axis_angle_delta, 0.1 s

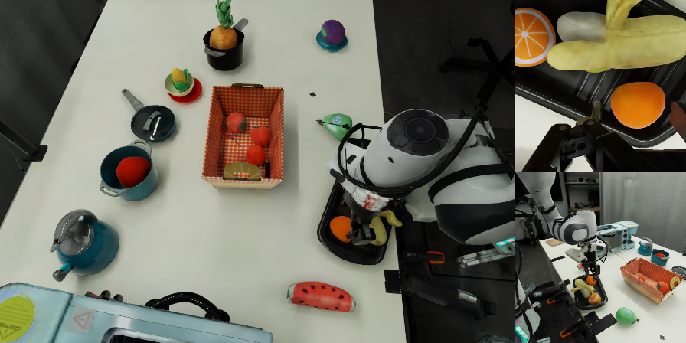R 358 58 64, -1 -1 -100, -13 99 -1, 68. Camera 551 312 748, 2 -46 -89, -100 -8 2

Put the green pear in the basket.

position: 0.0 -6.8 3.8; rotation: 0.06 -0.11 -0.99 9.8; gripper: 6.8
